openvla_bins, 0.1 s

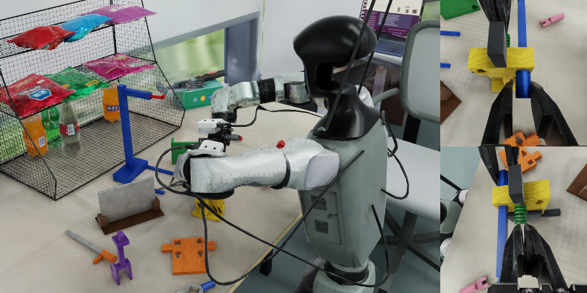R -9 50 1163, -12 96 -23, -92 -2 40, 4. L -14 96 1091, 25 31 92, 93 18 -31, 17. Camera 710, 0 -87 -49

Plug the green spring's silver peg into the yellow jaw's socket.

129 122 130 128 128 128 10 128 128 128 128 128 128 0
